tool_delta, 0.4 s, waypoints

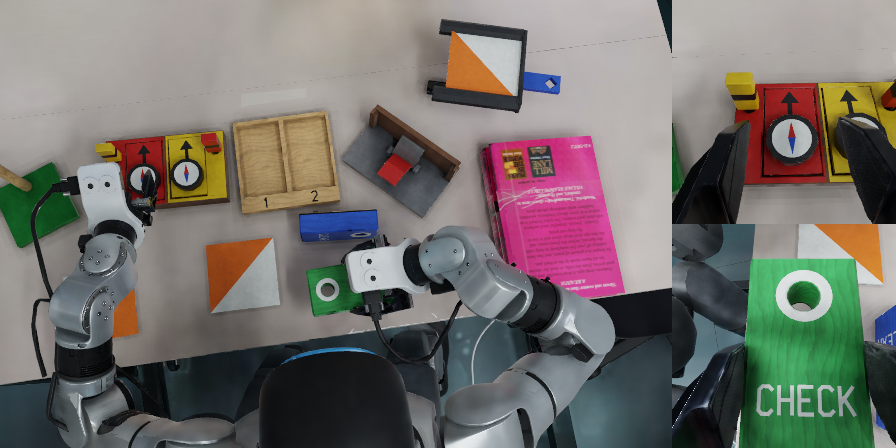R 21 821 107, -70 71 -11, -17 0 99, 60. L -278 815 254, -9 54 84, 99 0 11, 50. Camera 921, 0 97 23, 100 0 0

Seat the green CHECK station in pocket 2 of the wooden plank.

R540602510460527523486 L500500500500500500499
